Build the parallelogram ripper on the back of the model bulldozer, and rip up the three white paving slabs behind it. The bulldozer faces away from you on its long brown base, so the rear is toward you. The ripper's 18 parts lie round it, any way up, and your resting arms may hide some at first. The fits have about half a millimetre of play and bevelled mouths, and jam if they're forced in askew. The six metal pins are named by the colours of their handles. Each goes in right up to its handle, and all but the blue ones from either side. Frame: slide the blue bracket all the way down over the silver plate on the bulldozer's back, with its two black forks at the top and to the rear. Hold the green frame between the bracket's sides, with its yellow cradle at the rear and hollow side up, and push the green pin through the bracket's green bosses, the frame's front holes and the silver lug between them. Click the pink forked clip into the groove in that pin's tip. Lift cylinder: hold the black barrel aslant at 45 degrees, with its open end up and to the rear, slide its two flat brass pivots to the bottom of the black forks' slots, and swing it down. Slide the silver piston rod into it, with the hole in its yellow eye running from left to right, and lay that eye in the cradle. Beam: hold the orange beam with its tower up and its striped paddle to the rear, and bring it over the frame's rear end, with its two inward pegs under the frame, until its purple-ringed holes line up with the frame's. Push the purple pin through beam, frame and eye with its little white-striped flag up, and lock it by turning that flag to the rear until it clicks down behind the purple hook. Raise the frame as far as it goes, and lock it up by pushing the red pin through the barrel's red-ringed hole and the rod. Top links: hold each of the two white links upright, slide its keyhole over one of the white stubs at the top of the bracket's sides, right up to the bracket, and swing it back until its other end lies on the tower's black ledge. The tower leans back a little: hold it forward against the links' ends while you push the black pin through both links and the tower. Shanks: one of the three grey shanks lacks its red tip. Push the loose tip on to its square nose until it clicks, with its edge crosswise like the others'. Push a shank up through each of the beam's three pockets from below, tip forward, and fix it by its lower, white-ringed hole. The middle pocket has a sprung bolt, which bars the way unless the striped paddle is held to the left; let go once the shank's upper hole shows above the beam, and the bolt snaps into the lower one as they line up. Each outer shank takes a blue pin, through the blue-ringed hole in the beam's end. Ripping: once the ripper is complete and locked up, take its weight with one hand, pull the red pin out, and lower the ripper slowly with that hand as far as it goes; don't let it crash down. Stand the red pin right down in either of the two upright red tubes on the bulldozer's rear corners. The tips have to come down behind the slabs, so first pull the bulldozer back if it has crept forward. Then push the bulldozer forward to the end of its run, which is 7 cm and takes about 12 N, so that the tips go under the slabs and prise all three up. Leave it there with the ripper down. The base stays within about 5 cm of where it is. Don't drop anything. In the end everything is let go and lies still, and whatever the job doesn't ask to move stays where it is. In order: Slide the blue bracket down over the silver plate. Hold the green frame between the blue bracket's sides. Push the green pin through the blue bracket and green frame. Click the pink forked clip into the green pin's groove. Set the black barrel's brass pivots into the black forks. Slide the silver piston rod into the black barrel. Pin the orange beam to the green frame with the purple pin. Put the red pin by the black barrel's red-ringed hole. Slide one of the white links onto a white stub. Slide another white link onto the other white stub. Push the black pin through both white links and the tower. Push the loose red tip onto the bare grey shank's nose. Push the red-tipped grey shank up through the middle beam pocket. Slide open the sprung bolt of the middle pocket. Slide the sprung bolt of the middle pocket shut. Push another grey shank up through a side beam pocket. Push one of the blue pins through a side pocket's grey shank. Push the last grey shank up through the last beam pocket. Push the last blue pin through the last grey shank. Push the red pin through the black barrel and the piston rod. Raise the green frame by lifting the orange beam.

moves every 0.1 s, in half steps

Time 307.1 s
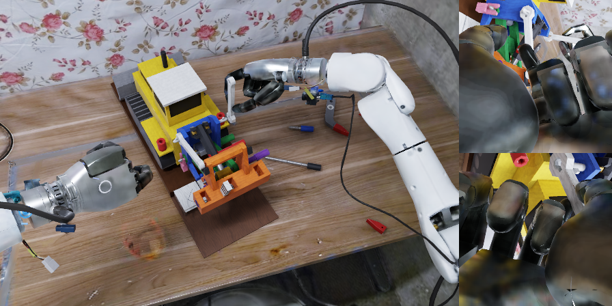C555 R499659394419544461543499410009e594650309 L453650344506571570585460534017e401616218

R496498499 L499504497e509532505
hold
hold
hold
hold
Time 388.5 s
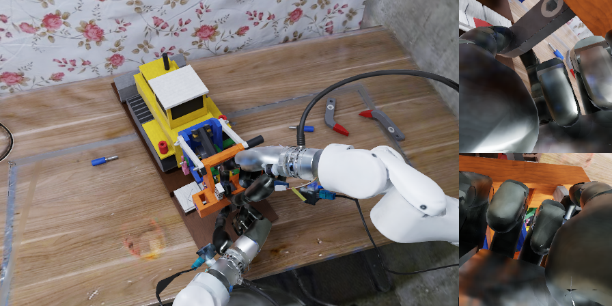C555 R496664340425558469526483405000e621640300 L500696351471524593595495531010e482662203

R499502496 L498490508
R499502496 L498490508
R499502496 L498488506
R499502496 L499488504
R501502496 L499488504
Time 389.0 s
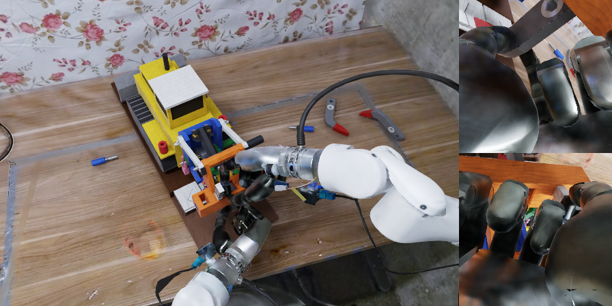C555 R496664340425558469526483405000e621640300 L500696351472524593595495531010e481662203

R501502496 L499486502
R499502496 L500484500
R499502496 L500482500
R501502496 L499482502
R502504494 L498482506
R502504494 L498480508
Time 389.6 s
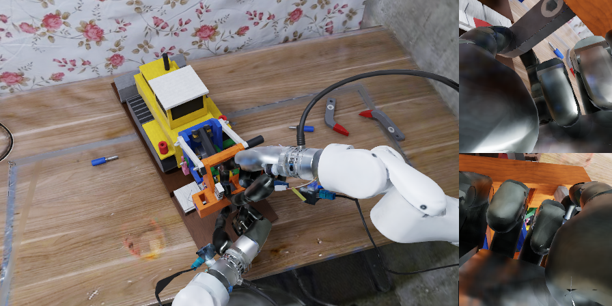C555 R496664340425558469526483405000e621640300 L500696350472525593595495531010e482662203

R501504496 L495478509
R501504496 L495478511
R501504496 L496474511506498500492
R501504496 L497472510506498500492
R501504496 L497470510506498500492
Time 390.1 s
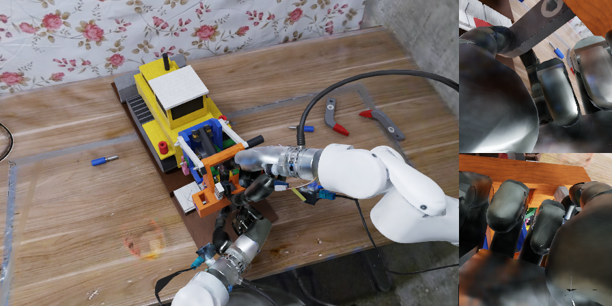C555 R496664340425558469526483405000e621640300 L500696350472525592595495531010e482662203

R501504496 L500500500500500500492
R502504494
R502504494
R501502496
R501502496 L499496502
R501502496 L497498503
R501502496 L496498507
R501502496 L496498507
R501502496 L494496505
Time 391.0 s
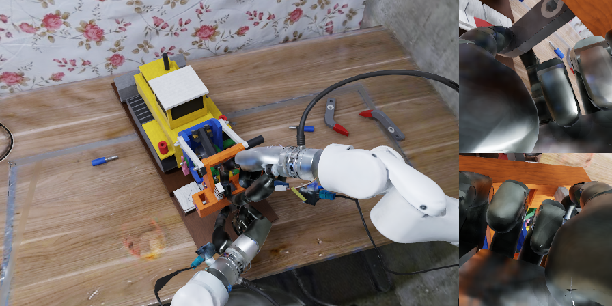C555 R496664340425558469526483405000e621641300 L500696350472526592595495530010e482662203

R501502496 L496496501
R501502496 L498494499
L499494497
L501492496
L501492498
L500500500
hold
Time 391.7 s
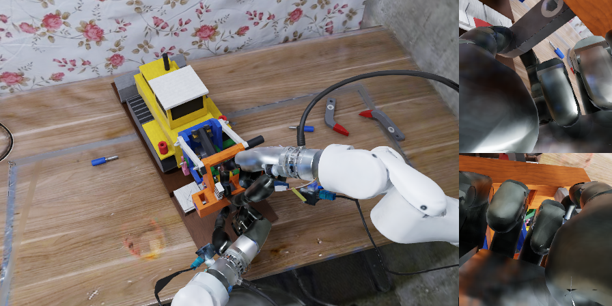C555 R496664340425558468526483405000e621641300 L500696350472525592595495531010e482662203

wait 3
L501498498
hold
hold
L503498499
L502498501
L501496504
L498496506
L498496508
L496494505
